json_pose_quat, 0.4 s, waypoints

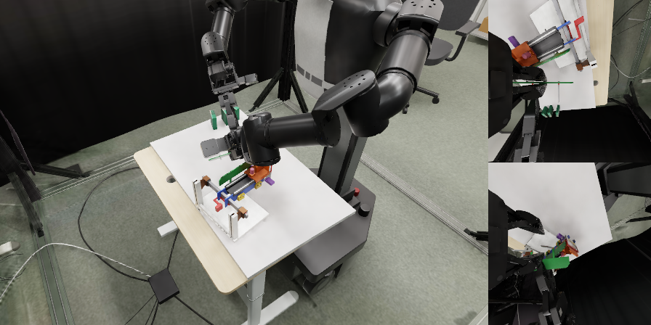R 299 -131 202, 17 69 -71, 51 55 66, 49. L 367 -66 203, -10 -59 -80, -16 -78 60, 3. Camera 788 645 964, -40 -59 -70, -83 56 0
{"right": {"position": [0.299, -0.131, 0.202], "rotation": [0.025, -0.278, -0.881, -0.382], "gripper": 0.049}, "left": {"position": [0.367, -0.066, 0.203], "rotation": [0.314, 0.944, -0.094, -0.024], "gripper": 0.003}}

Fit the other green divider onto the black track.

{"right": {"position": [0.301, -0.184, 0.207], "rotation": [0.059, -0.400, -0.858, -0.316]}, "left": {"position": [0.363, -0.025, 0.294], "rotation": [0.243, 0.968, -0.064, 0.012], "gripper": 0.000}}
